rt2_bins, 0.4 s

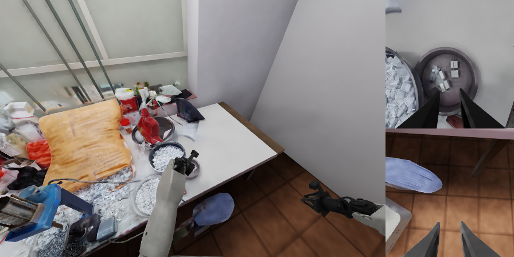R 400 -533 110, 47 27 -84, 50 -86 1, 30. L 579 93 116, 47 -25 -84, -65 -75 -14, 29. Base. Camera 159 58 833, 74 2 -67, 2 -100 -1

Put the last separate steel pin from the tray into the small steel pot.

0 128 128 128 128 128 128 170 128 126 129 127 127 127 171 128 128 128
